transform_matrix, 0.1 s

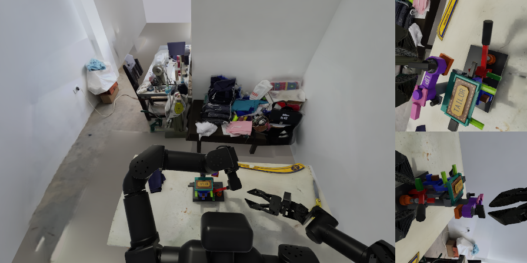R 345 -170 169, 37 89 -28, 92 -39 -1, 38. L 452 -1 267, 35 14 -93, -39 92 0, 26. Camera -62 75 1182, 63 3 -77, 7 -100 1
right matrix: 0.113 0.922 0.369 0.345 0.252 -0.386 0.887 -0.170 0.961 -0.008 -0.276 0.169; gripper: 0.038
left matrix: -0.854 -0.386 0.347 0.452 -0.358 0.922 0.144 -0.001 -0.376 -0.001 -0.927 0.267; gripper: 0.026

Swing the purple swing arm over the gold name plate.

right matrix: 0.113 0.922 0.370 0.345 0.252 -0.387 0.887 -0.170 0.961 -0.007 -0.276 0.169
left matrix: -0.856 -0.385 0.346 0.451 -0.356 0.923 0.147 0.001 -0.376 0.003 -0.927 0.264
